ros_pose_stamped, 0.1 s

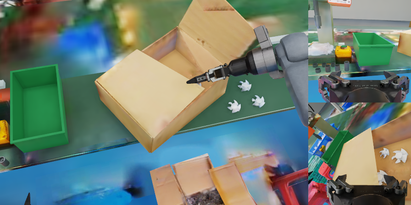R 606 -356 158, 24 80 -55, 49 -58 -64, 92. L 411 203 74, 94 -16 -31, -16 -99 3, 103. Camera 157 -76 850, 49 -18 -85, -25 -97 6
right_pose: {position: {x: 0.6064, y: -0.3561, z: 0.1576}, orientation: {x: -0.862, y: -0.178, z: -0.224, w: 0.419}}
right_gripper: {position: 0.0916}
left_pose: {position: {x: 0.4114, y: 0.2029, z: 0.0742}, orientation: {x: 0.807, y: -0.057, z: 0.584, w: 0.060}}
left_gripper: {position: 0.1032}

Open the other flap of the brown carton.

right_pose: {position: {x: 0.6129, y: -0.3227, z: 0.1365}, orientation: {x: -0.861, y: -0.181, z: -0.220, w: 0.421}}
right_gripper: {position: 0.0921}
